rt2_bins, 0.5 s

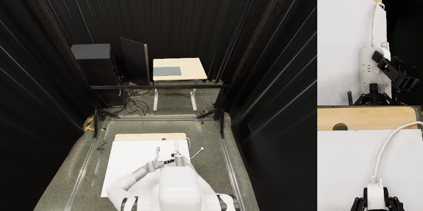R 434 -69 77, 55 -1 -84, -1 -100 1, 31. L 373 -41 67, 35 -76 -55, 1 -58 81, 0. Camera -49 76 1352, 66 0 -75, -2 -100 -2

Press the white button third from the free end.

0 128 127 129 128 128 128 255 128 143 130 128 128 128 255
